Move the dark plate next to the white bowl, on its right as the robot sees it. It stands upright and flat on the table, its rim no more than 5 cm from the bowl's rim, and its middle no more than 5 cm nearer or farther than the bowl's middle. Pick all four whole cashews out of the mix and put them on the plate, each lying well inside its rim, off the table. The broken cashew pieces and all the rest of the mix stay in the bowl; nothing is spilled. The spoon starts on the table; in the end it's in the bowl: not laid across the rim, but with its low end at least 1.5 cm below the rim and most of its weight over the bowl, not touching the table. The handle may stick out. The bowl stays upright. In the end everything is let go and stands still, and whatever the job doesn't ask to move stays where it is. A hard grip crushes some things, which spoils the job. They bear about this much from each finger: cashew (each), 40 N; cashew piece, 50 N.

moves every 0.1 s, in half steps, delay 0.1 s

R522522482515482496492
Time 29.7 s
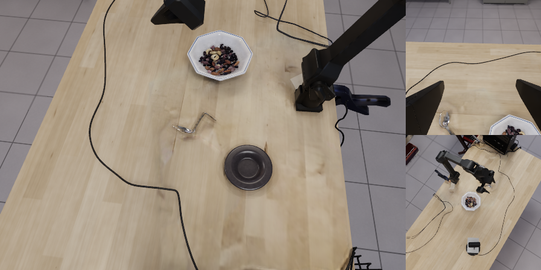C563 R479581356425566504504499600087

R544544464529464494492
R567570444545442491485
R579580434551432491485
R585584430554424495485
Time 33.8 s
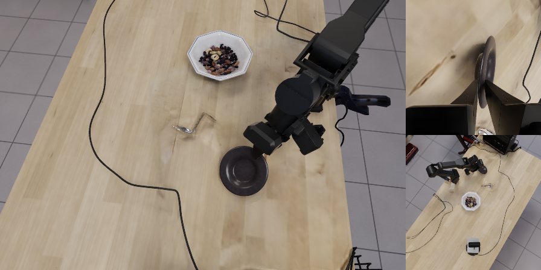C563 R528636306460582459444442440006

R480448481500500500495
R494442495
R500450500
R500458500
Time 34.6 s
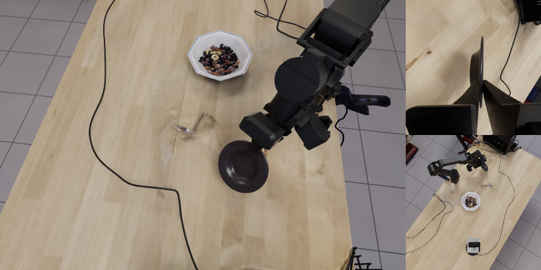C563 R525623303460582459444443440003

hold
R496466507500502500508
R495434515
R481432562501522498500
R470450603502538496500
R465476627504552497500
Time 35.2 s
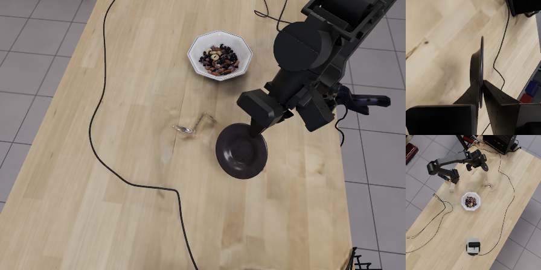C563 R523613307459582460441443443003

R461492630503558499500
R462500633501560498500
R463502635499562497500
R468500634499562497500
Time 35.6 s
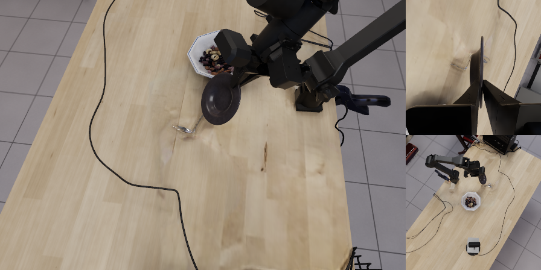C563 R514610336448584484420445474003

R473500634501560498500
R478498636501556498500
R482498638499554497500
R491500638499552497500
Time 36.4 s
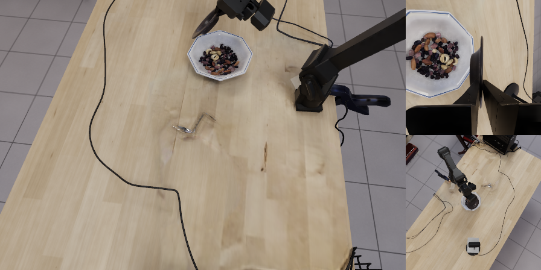C563 R509611390453586521422449537003

R516500637498534499500
R515514625498528499500
R514528613499524497500
R507558568500514500500
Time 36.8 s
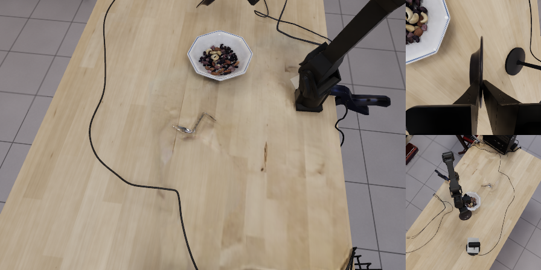C563 R512613416460587530432450554003

R504578533
R501578507
R499558502
R507542495
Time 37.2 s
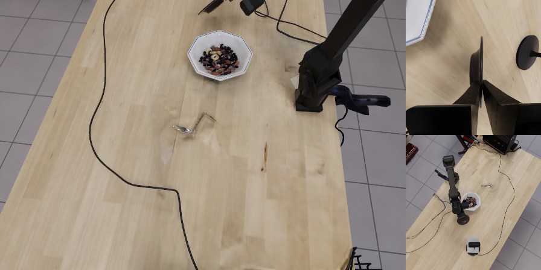C563 R512626422461586532435450557003

R515536487
R520532483498502499500
R520528483
R521534479
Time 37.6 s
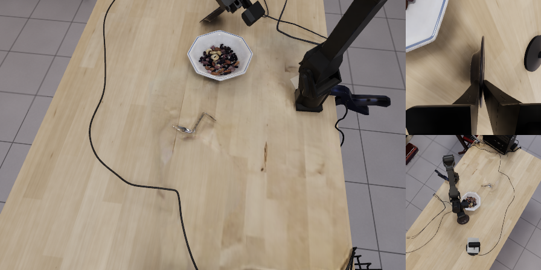C563 R515632420461586533436449557004

R520536481
R518536482499502497508
R517538484
R516536486498502499508
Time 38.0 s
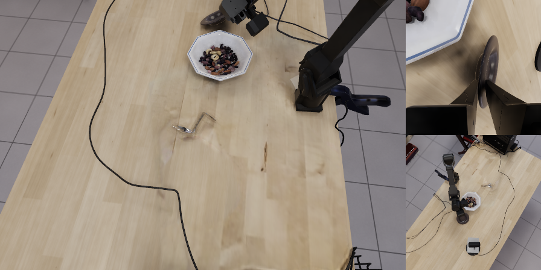C563 R518638417461586533436448557008

R515534487
R513534486496502498508
R512532488
R509524491497498496518
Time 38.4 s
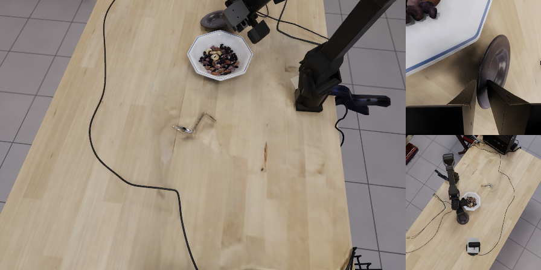C563 R519641416459584535437446557011

R506516492497494496517
R502508496498496499509
hold
hold
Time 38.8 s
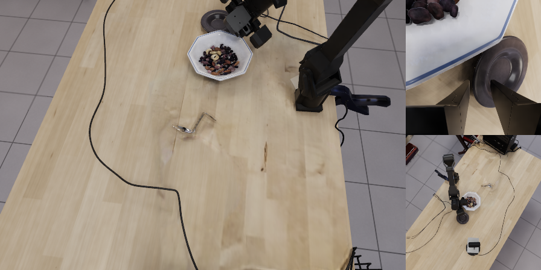C563 R521645414461586532435449556026

hold
hold
R512482488498502499500
R524460478
R520448483487522505500
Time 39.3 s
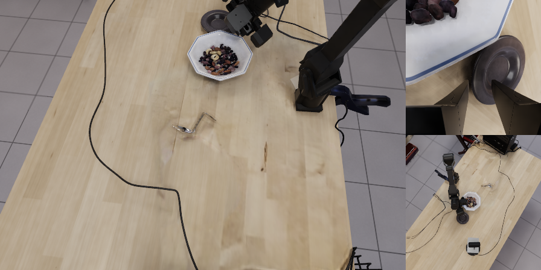C563 R522643413461586532435450557027

R515450487473542509500
R504450493462564515500
R501454494455576514500
R491466487453584510500
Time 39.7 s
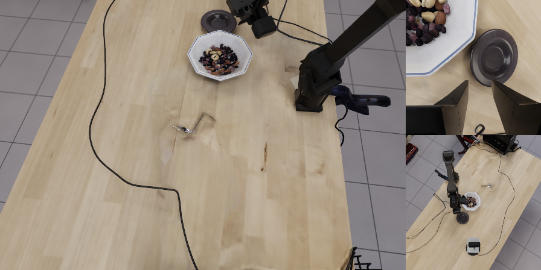C563 R525633410466590527461461583027

R485476477454584509500
R475490465454584507500
R470496461456586503500
R465504454461588499500
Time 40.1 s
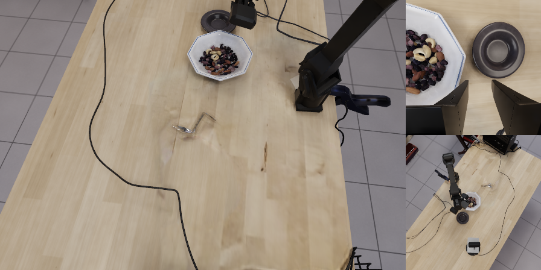C563 R521629405476596515518490598027

R464508451463588493500
R462510450469590490500
R463508449473590487500
R466508452478584485500
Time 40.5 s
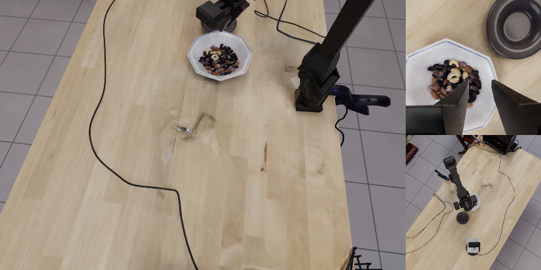C563 R513630395490599504572505569027

R469508458484578483500
R476506471493554488500
R485502481497534492500
R493502492497514496500
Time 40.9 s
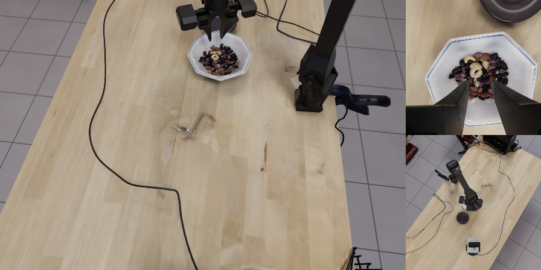C563 R508631388502600498596499528027

hold
hold
hold
hold
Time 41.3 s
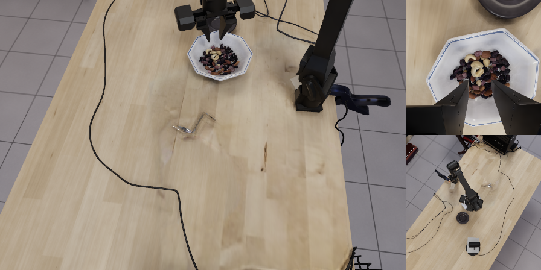C563 R507632387503600498597497524027

R498528504
R497558505
R500564504
R499552502
R500534500
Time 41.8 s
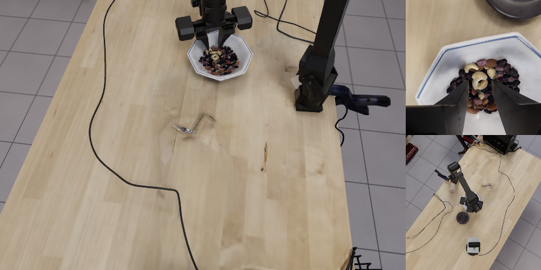C563 R507641388503600498597498524027

R502522501
R502510501500498500495
R500504500500498500495
R500500500500500500495
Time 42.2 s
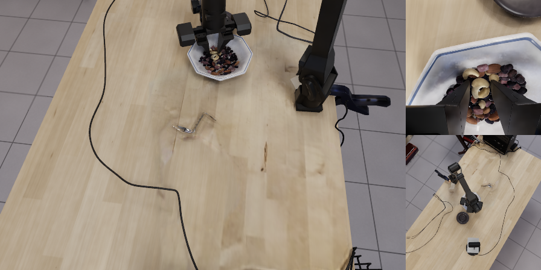C563 R507645388503600498597498525023

R500500500500500500495
R501500498500500500495
R501500498500500500495
R502502501500502500495
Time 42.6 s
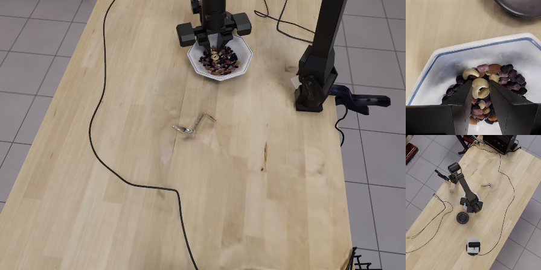C563 R507645388503600498597498525019

R500500500500500500495
R501490498501500498508
R500478500
R499458502
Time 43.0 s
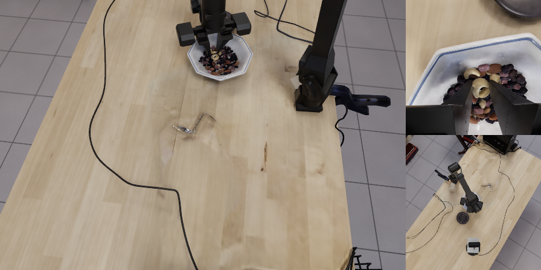C563 R507644388503600498597498525018

R499444502
R499452502
R500466500
R500484500
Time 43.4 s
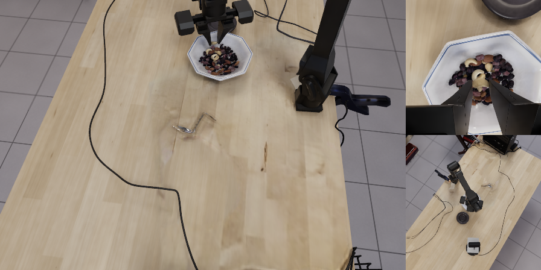C563 R507635388503600497597497525018

R500494500
hold
hold
R504496533500496500500
R507494563500492500500
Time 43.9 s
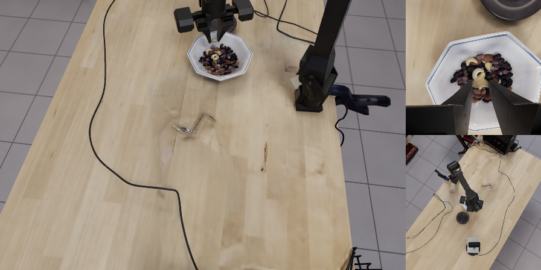C563 R507633389503600498597498525018

R512490599500484500500
R510488616500478500500
R512492622500476500500
R513498615500474500500
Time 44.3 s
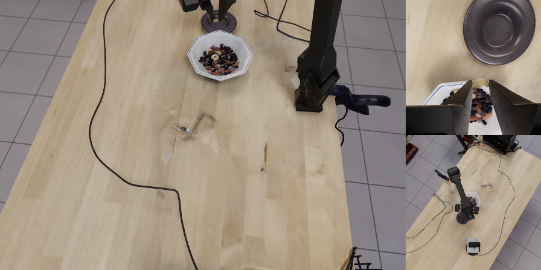C563 R509632408502600497593499536019

R510522585500480500500
R506544556500486500500
R501556525500494500500
R500556509
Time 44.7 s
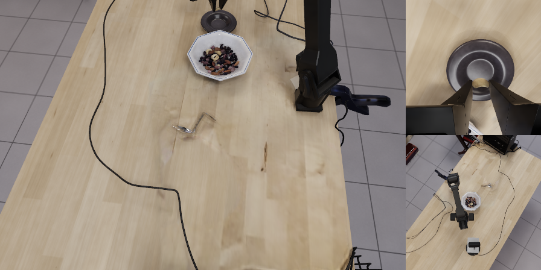C563 R510638423502600496588500547019

R501542498
R501530498
R499512502
R500504500
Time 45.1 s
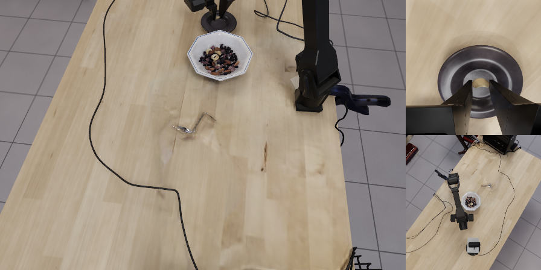C563 R511645424502600496588500548019

hold
hold
R500500500500500500514
R500500500500500500509
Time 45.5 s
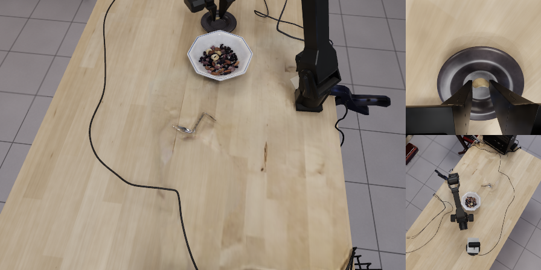C563 R510645424502600496588500548021

R499466497500492500500
R500432496500484500495
R496424454500464500506
R492440412500446500500
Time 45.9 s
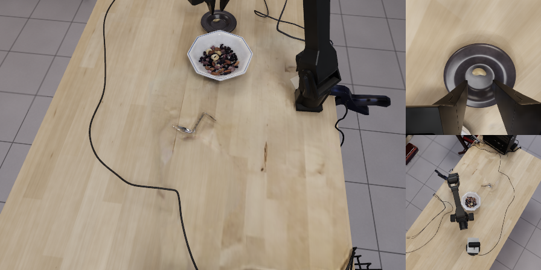C563 R510637422502600496584500554028

R487478380500438500500
R488502370500436500500
R491514378500440500500
R492512394500444500500
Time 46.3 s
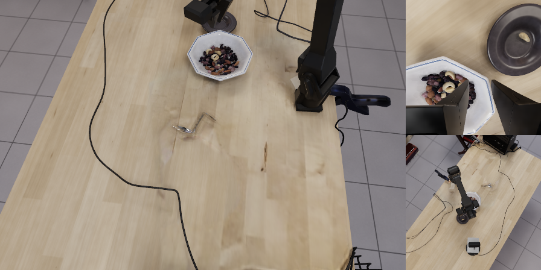C563 R509632399503600496554501584026

R494508426500460500500
R495504451500472500500
R497500479500488500500
R499500493
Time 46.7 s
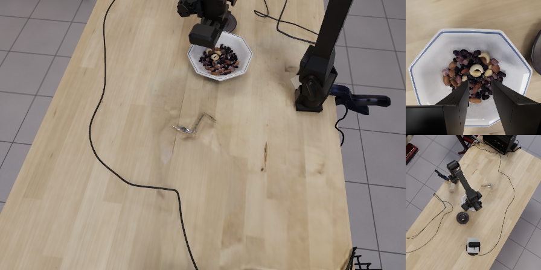C563 R508633386503600497531502595026

hold
hold
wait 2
R499528502
R499556502
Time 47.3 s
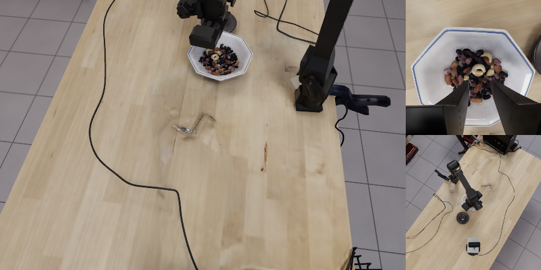C563 R508634385503600497530502595026

R503562499
R500546500
R500528500
R500520500
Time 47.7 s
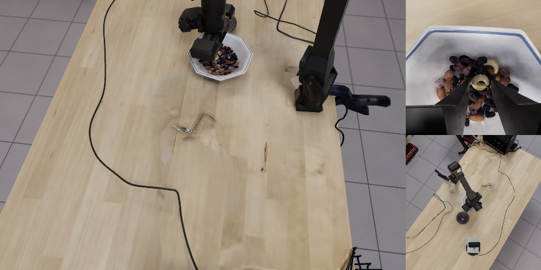C563 R508643385503600497530502595026

R501510498500500500495
R501504498500500500495
R502502501500500500495
R500502500500500500495
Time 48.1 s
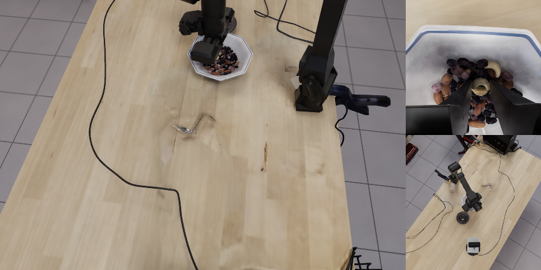C563 R508646385503600497530502595021

R501502498500500500495
R501500498500500500495
R500488500500500500508
R500476500
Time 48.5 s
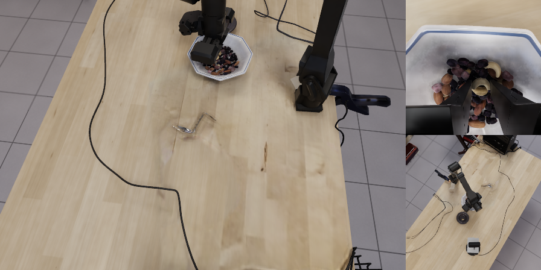C563 R508646385503600497530502595020

R499454502
R500440500
R497448501
R500464500
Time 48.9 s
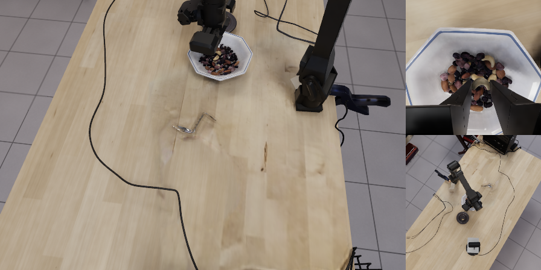C563 R508637385503600497531502595020

R499482502
R500492500
hold
hold
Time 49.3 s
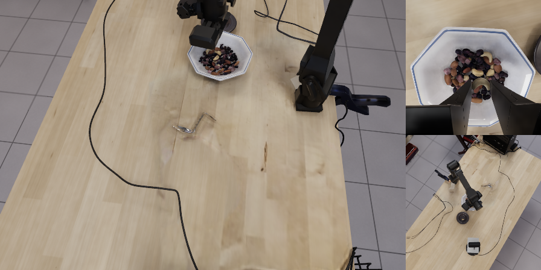C563 R508634385503600497531502595020

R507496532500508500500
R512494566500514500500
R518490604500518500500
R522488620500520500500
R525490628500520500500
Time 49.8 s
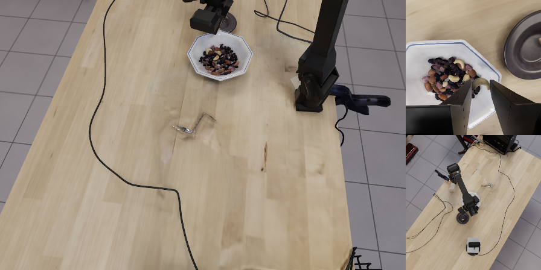C563 R510632400502600496540502592020

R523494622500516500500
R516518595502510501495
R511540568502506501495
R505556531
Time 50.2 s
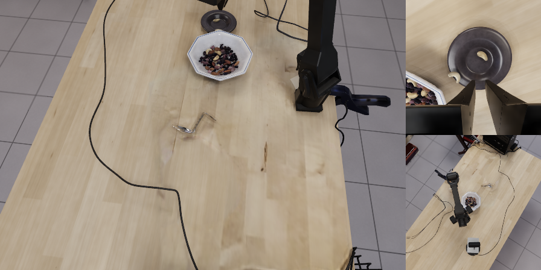C563 R514634421502600496549503587010

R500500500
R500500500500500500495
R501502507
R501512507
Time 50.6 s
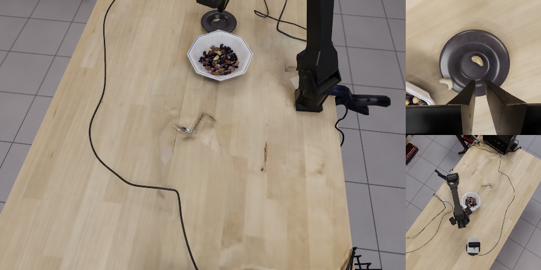C563 R514638423502600496550503587011

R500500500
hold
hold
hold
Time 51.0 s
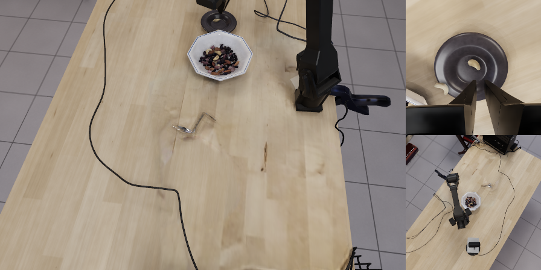C563 R514639424502600496550503586009

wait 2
R499500488496522500500
R500500478488544501500
R501502467483570498500
R499502457479584497500
R498500454478588491500
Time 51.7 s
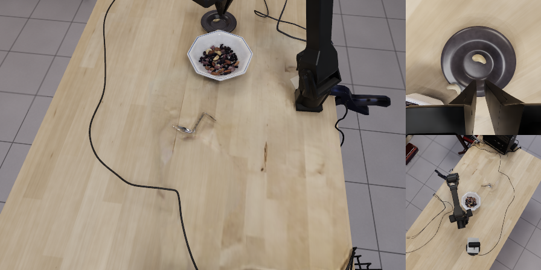C563 R514638420501600490571506571009

R498502454477588489500
R496502462481576489500
R499504462482564487500
R500506469487542489500
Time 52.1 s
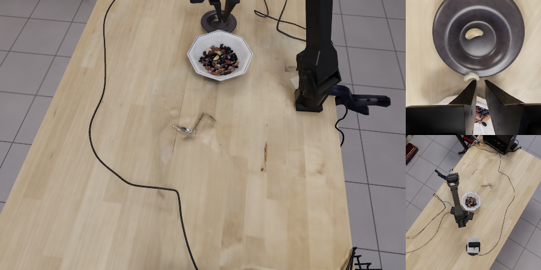C563 R513638411500597476599503512009

R498506472493528492500
R499504484497512496500
R500502496
hold
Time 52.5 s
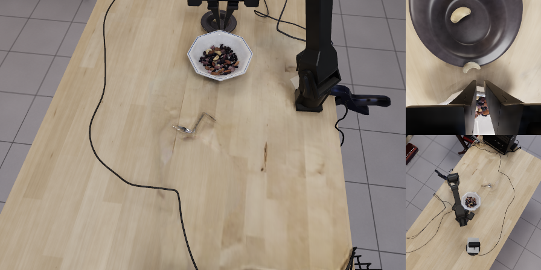C563 R513639406501596471600497495009

hold
hold
hold
R497512496500502500491
R494526495499502502491
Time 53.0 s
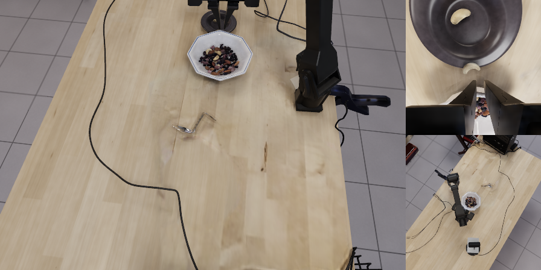C563 R514639407501596471600498495005

R496526494
R497520496
R498510499
hold
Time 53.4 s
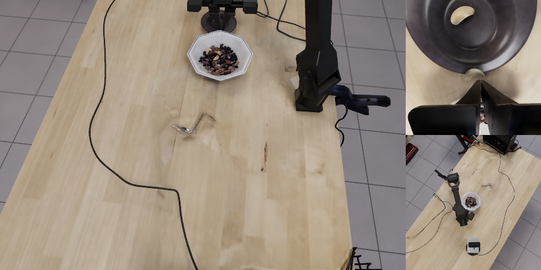C563 R513644406500596472600499494000

hold
hold
R497500505
R492500507
R492498512
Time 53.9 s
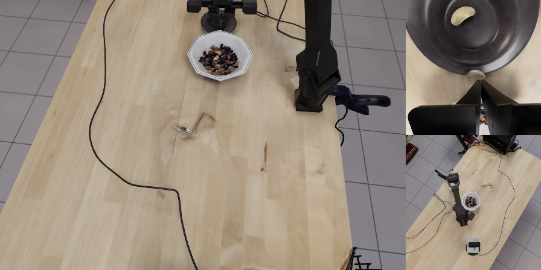C563 R512644406500596472600499494000

R497498512
R498500513
R500502513
R501502512
